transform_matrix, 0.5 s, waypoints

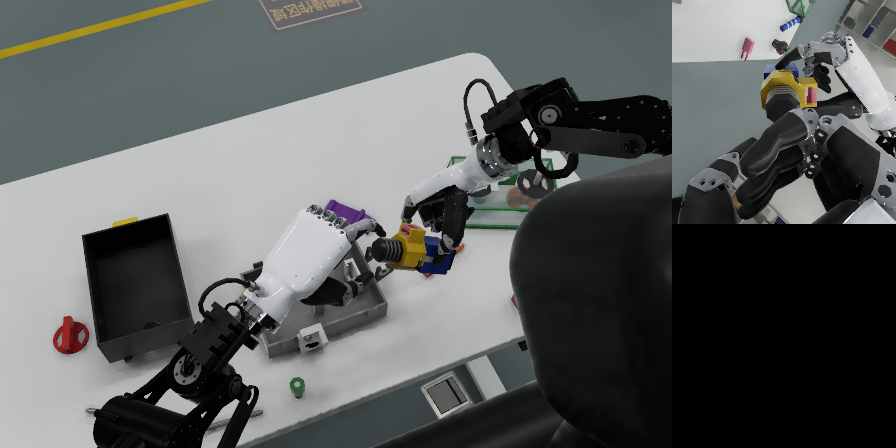R 363 -123 197, -45 73 -51, 87 23 -43, 40, tips -68 109 188, -75 172 205, -73 119 151, -92 124 140, -112 129 130. L 356 -41 253, -23 -88 -41, 44 -47 76, 48, tips 48 106 185, 51 189 195, 53 126 143, 74 131 135, 94 134 126. Camera -26 173 968, 51 -22 -83, -39 -92 0
right matrix: 0.201 0.872 -0.446 0.363 0.642 0.227 0.733 -0.123 0.740 -0.434 -0.514 0.197; gripper: 0.040; thumb: -0.068 0.109 0.188; index: -0.075 0.172 0.205; middle: -0.073 0.119 0.151; ring: -0.092 0.124 0.140; little: -0.112 0.129 0.130
left matrix: 0.867 0.445 -0.226 0.356 0.011 -0.470 -0.883 -0.041 -0.499 0.762 -0.412 0.253; gripper: 0.048; thumb: 0.048 0.106 0.185; index: 0.051 0.189 0.195; middle: 0.053 0.126 0.143; ring: 0.074 0.131 0.135; little: 0.094 0.134 0.126

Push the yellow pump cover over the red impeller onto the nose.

right matrix: 0.133 0.942 -0.308 0.370 0.378 0.239 0.895 -0.099 0.916 -0.236 -0.324 0.198; gripper: 0.000
left matrix: 0.678 0.714 -0.175 0.363 0.109 -0.333 -0.936 -0.032 -0.727 0.616 -0.304 0.296; gripper: 0.054; index: 0.051 0.188 0.195
